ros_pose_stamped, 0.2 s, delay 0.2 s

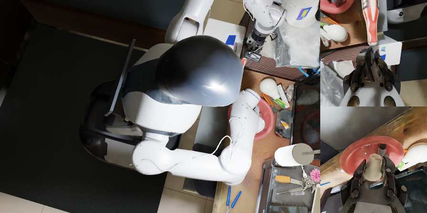R 366 127 91, 18 16 -97, 40 89 22, 42. L 307 376 209, -4 -25 -97, -99 17 0, 6. Camera 51 -291 1393, -7 24 -97, 97 26 0
right_pose: {position: {x: 0.3655, y: 0.1267, z: 0.0913}, orientation: {x: 0.216, y: 0.969, z: 0.099, w: 0.070}}
right_gripper: {position: 0.0420}
left_pose: {position: {x: 0.3073, y: 0.3758, z: 0.2088}, orientation: {x: 0.639, y: -0.759, z: 0.084, w: 0.097}}
left_gripper: {position: 0.0058}

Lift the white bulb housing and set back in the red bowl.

right_pose: {position: {x: 0.3615, y: 0.1166, z: 0.0835}, orientation: {x: 0.020, y: 0.995, z: 0.079, w: -0.050}}
right_gripper: {position: 0.0000}
left_pose: {position: {x: 0.3073, y: 0.3759, z: 0.2088}, orientation: {x: 0.639, y: -0.759, z: 0.084, w: 0.097}}
left_gripper: {position: 0.0000}
